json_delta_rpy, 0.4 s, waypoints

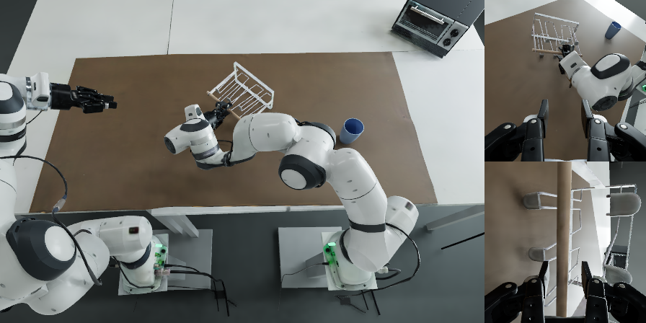R 562 63 62, 72 -57 -40, 28 -29 91, 39. L 403 419 338, 28 -76 -58, -79 -53 31, 39. Camera -149 -3 1074, 41 1 -91, -1 -100 -1

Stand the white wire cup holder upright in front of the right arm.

{"right": {"position": {"x": 5.9, "y": 2.9, "z": -2.5}, "rotation": {"roll": 0.8, "pitch": -1.2, "yaw": 1.1}, "grip": 0.44}, "left": {"position": {"x": 0.1, "y": 0.7, "z": 0.3}, "rotation": {"roll": 0.3, "pitch": 0.0, "yaw": -0.3}}}
